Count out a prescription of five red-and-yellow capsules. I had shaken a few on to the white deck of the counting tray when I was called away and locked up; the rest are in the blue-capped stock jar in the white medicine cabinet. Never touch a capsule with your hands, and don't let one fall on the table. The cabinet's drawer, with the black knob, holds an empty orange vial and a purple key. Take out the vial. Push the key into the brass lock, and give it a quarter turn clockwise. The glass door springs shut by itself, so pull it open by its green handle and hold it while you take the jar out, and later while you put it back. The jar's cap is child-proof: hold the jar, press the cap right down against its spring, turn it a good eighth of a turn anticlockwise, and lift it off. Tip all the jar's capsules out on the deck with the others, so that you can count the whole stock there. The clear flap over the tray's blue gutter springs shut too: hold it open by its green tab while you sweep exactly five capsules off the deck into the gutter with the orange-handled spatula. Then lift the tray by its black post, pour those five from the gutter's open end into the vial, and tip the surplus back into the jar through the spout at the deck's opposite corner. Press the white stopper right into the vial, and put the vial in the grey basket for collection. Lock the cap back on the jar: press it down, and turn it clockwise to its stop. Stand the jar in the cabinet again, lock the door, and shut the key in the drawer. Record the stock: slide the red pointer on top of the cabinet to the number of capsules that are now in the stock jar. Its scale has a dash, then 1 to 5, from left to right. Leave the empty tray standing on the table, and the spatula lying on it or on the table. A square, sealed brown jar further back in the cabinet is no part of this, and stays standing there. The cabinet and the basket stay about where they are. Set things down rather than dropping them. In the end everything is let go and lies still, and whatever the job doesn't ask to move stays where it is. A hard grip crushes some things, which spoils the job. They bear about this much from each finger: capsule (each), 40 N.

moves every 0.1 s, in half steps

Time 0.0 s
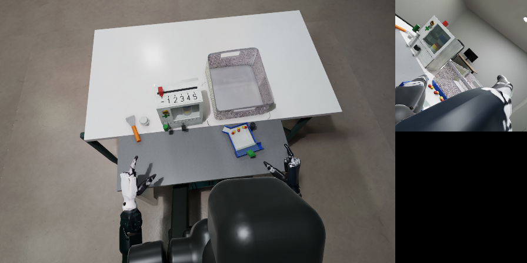C566 R573718322429487569554427542097e594756222 L444719311561513578450429551095e435744204

R475506511505496484500
R449514522509494470500
R435514529512490464492
R433512529512490464492e532498555
R433510529514488465490e539494560
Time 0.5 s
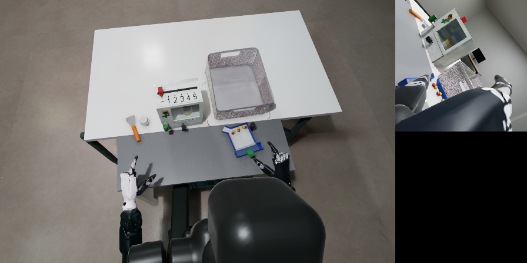C566 R560722326424501565531413539089e595757229 L444719311561513578450429551095e435744204

R435512529514488463494
R435512531512490462491
R431508529512490462494e527492569
R431508529514490463491e533486576
R433508531514490463494
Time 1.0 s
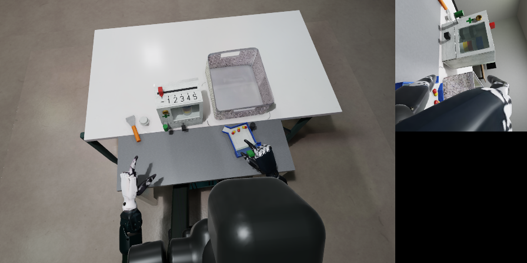C566 R544725333423520560498405530073e600756244 L444719311561513578450429551095e435744204

R433508531514490463491
R433508531512490462494
R431506531512490462491e508482584
R429504531514490465494e506478588
R430506533514490463491
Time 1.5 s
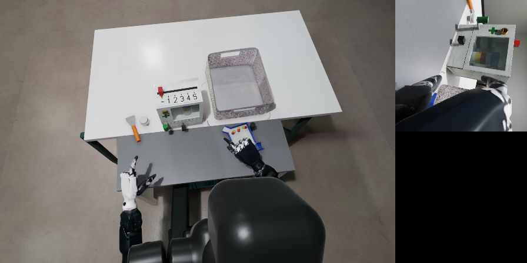C566 R527729339428539557466408520058e600753261 L444719311561513578450429551095e435744204

R432506533514490463494
R432504533514490463492
R429504531514490463495
R427504531514490463500e480462591
R427504529514488463500e478456593
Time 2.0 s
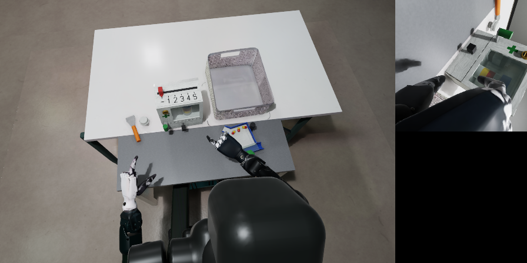C566 R510733346439556556437423509048e595748280 L444719311561513578450429551095e435744204

R430504533516490463500
R432504535516490463500
R429508529514488463500e460444586
R431506531514490463500e460436588
R434506537516492463500
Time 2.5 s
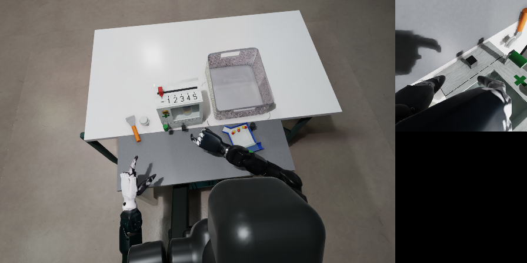C566 R495737352455567558416446496048e587737299 L444719311561513578450429551095e435744204

R438502539516492465500
R457500522509492476500e468446553
R465502520509494478500e474444549
R473508527511496476500
R475510531509496476500
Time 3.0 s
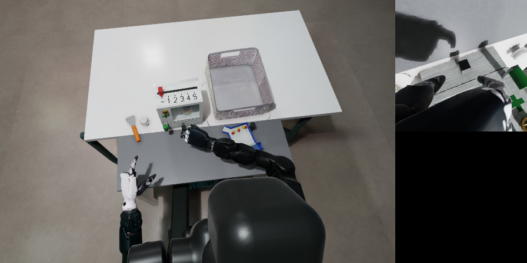C566 R485740358466571562407466488048e579726310 L444719311561513578450429551095e435744204

R479502517507496486500
R485506513504498490500e487462523
R491512514502498490500e491462524
R495508520504498490500
R497502520504500492500
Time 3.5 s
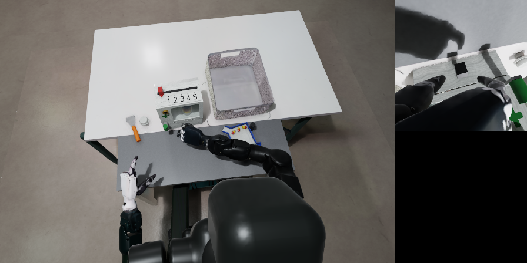C566 R481742361471572563404475485048e574719314 L444719311561513578450429551095e435744204

R495508514504500492500
R493510512502500494500
R493512512502498494500e489476514
R498508508502498494500e495474514
R502498508
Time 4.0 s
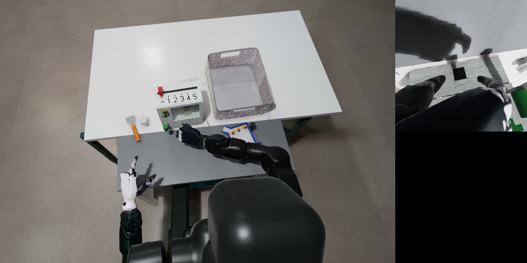C566 R479745362473572564404480483048e572716316 L444719311561513578450429551095e435744204

R504494508
R504498506
R506500506
R506500506
R504500504
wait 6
R498508508
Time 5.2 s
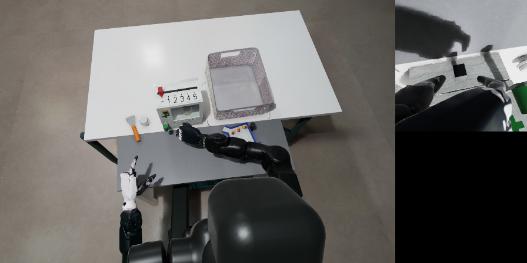C566 R480744363474572564403480483048e572715317 L444719311561513578450429551095e435744204

R495514512
R495516514
R492514508
R494514508
R494512506
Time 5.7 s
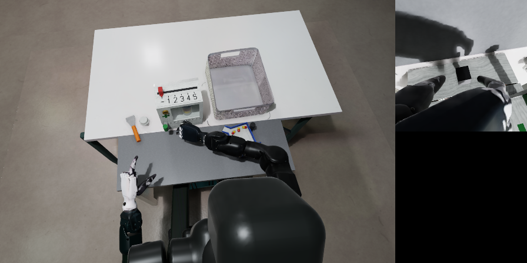C566 R480747367474572564403480484048e570716317 L444719311561513578450429551095e435744204

R494510506
R492510506e490492504
R494508502e492490504
R496502500500500498460
R494496498500500500460
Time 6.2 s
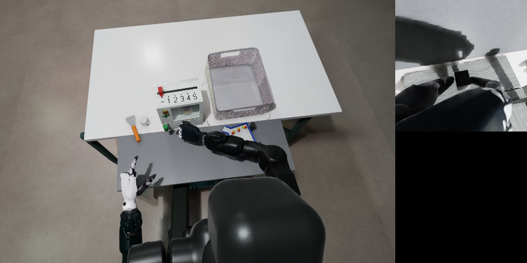C566 R479749367474573564403480484021e569715317 L444719311561513578450429551095e435744204

R496498500502500500481
R498498500502500500484
R498498500500500500484
R498498500500500500484
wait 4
R503500480
R506500460
R509500438
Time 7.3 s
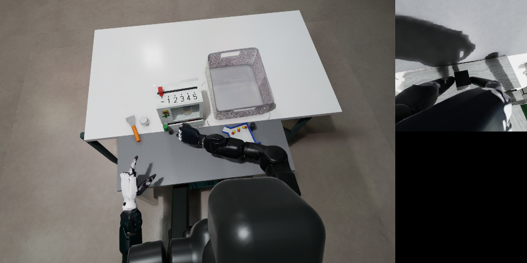C566 R480749363476573564403481485020e570716317 L444719311561513578450429551095e435744204

R509500428
R509500438
R508502448
R508502454
R504500458
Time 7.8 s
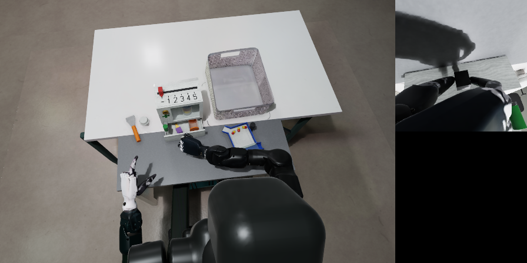C566 R482749351476573564403481485020e575719314 L444719311561513578450429551095e435744204

R504500466
R503500472
R501500476
R501500482
R501500482
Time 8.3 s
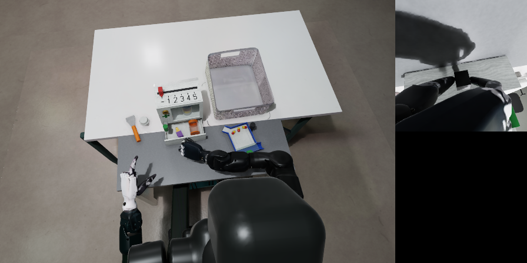C566 R482749346476573564403481485020e577721313 L444719311561513578450429551095e435744204

R501500480
R501500478
R501500482
R501500488
R500500492
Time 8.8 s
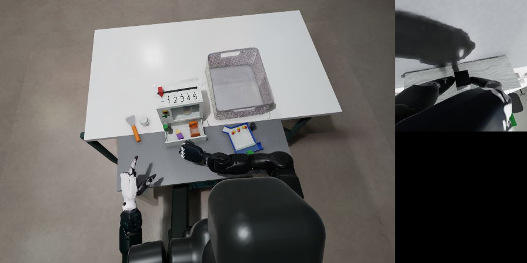C566 R483749344476573564403481485020e577722313 L444719311561513578450429551095e435744204

R498500492
R498498492
R498498492
R498498492
R498498492
R498498492
R498498492500498502527
R498500492500498502527
R498498492500498502517
R502504498498500500505
hold
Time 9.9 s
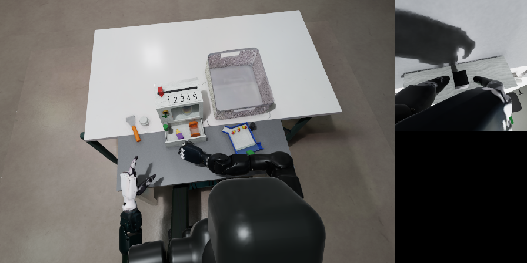C566 R483749343474572564403480484036e577721313 L444719311561513578450429551095e435744204

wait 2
R507480488498502496505
R513460475496502492505
R512448495491502480512
R509446522487504469511
R510436550487504467513
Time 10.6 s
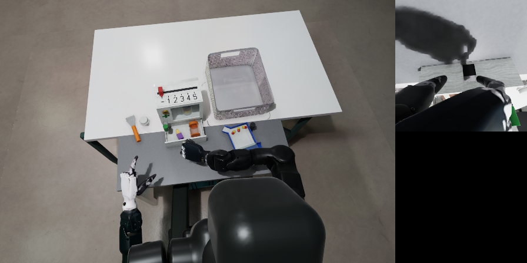C566 R487743341489583555401495489046e575712318 L444719311561513578450429551095e435744204

R509434558487502467509
R511442567487502467507
R509452566487502467505
R504466544493502482500e469402517
R498480538495502482500e459408510
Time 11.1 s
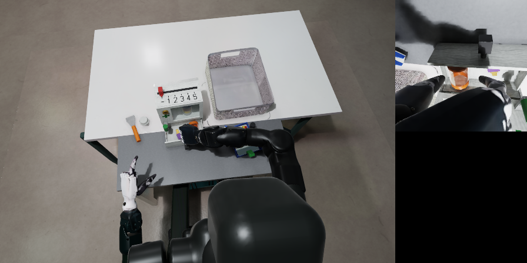C566 R489736353510590542402516489051e567690324 L444719311561513578450429551095e435744204

R504490540491502474500
R502490542493504476500
R493496524497502488500
R493508512498500492500e470464499
R498514508498498494500e476466497
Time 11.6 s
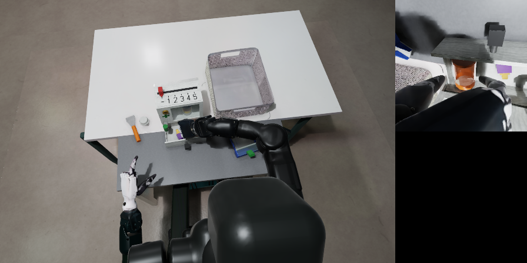C566 R490738359523591535405528489051e559680324 L444719311561513578450429551095e435744204

R499506514502500494500
R499504514502502496500
R498510510498500496500
R498512506498500496500e474474495
R500504506
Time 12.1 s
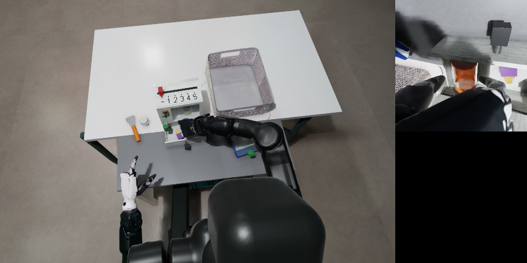C566 R490741361526590534405531490051e555676324 L444719311561513578450429551095e435744204

R498494506
R496494502
hold
hold
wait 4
R502516508
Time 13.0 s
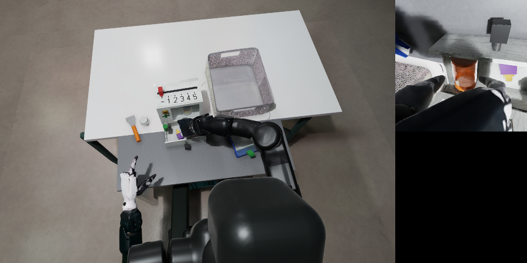C566 R490740361526590535406531490051e554675324 L444719311561513578450429551095e435744204

R503530514
R505534514
R506534506e482498497
R504528504e478488495
R504516510
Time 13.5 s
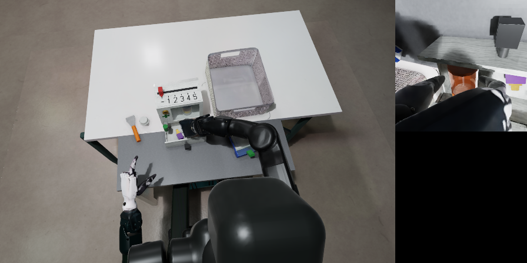C566 R491747364526590534406531490051e552676323 L444719311561513578450429551095e435744204

R499510512
R500514508
R502512502e484490495
R502514500e482488495
R504510508
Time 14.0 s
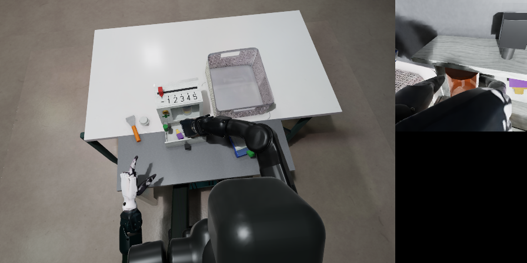C566 R491750365526590535406531490051e549675323 L444719311561513578450429551095e435744204

R498504506500498498460
R500504502500500498460
R500502498500498500460
R500502496500498500460
R500502496498500500460
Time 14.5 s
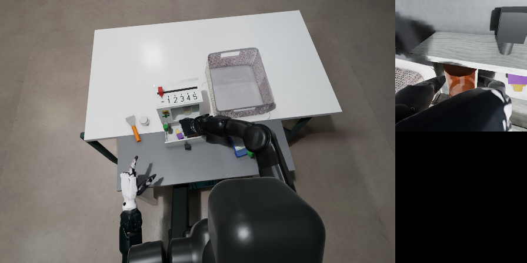C566 R491750366526590535406532490047e548675322 L444719311561513578450429551095e435744204

hold
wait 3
R500472494 L506506508497508514500
R501444486 L511514517495516528500
R499424486504496502490 L515516521494520538493
R500416494508496504490 L515514523494522540493e410464534
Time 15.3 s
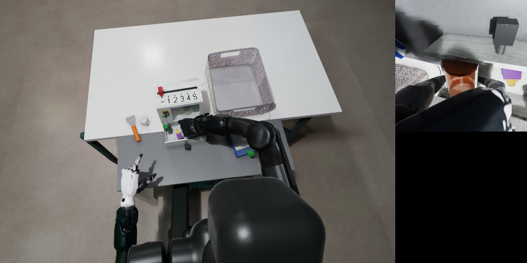C566 R490742362526590535406532488047e551669322 L446722313564526572468424557092e427742208

R516428497515492513490e544428494 L515512523494522538489e406458538
R528440499523486519490e568436497 L513514523494522540493
R550456498527482519490 L511514523494520540489
R556468495527482523490 L513514525494520538492
R561480487525482525490 L515512523496522538489e423446555
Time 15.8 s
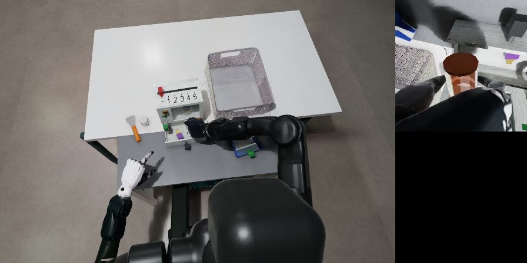C566 R496730360504583556404519478047e568659322 L450726318564550558502423564073e411733217

R561490481523482525490 L515512525496522538493e423438559
R561500475521484523490 L511512525494522540489
R559504469521484525490 L511512527496520540493
R558510461521484525490e611566485 L513510525496520540489
R560518455521484523490e615584477 L517510525496522538492e453440570
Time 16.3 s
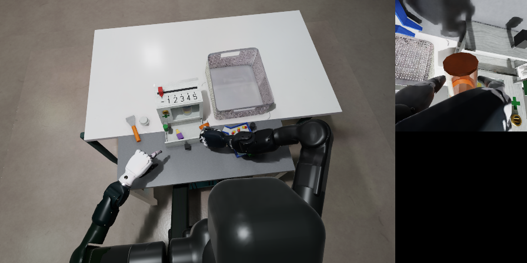C566 R507729352475565571408508461047e590667320 L454730323554572544536433565055e398723231

R562526449519486525490 L515508525496522538491e454434576
R563532445517486525490 L509508526496520540495
R544526464507494514490e572570467 L505500520501512524500
R540528462507494512490e570578461 L507498520501512520500
R540522452515488519490 L511510517497516528500e481450557
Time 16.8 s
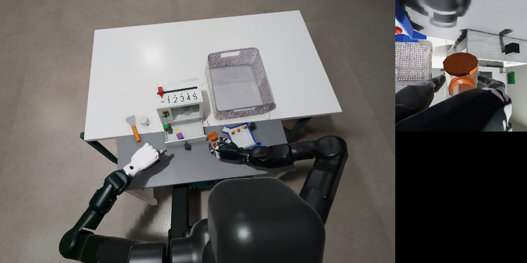C566 R516731341455546577414501449047e609684312 L457734327541585534560447560048e392713244

R540528454507492516490 L507504518499514524500e479446555
R544536454507494514490e559574445 L505498520501512524500
R538528448515488519490e563590429 L505504522499512528500
R540536450509492516490 L509504518497514524500e498462554
R544552454509494514490 L513502521499516524500e499456562
